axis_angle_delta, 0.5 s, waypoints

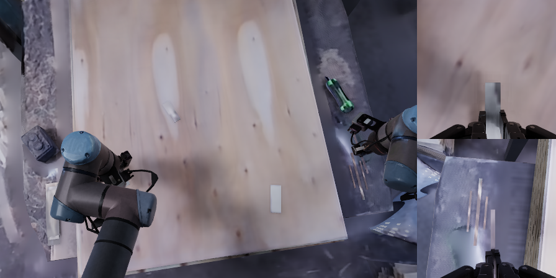R 558 -492 143, 0 0 -100, -9 100 0, 4. L 598 271 146, 0 0 -100, -47 88 0, 20. Camera 392 17 1141, 26 -4 -96, -14 -99 0

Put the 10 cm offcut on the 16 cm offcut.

right position: -5.7 -7.8 -10.0; rotation: 0.01 0.01 -1.00 5.2; gripper: 0.0
left position: -5.9 19.3 -0.3; rotation: 0.00 0.00 -1.00 26.1; gripper: 0.0
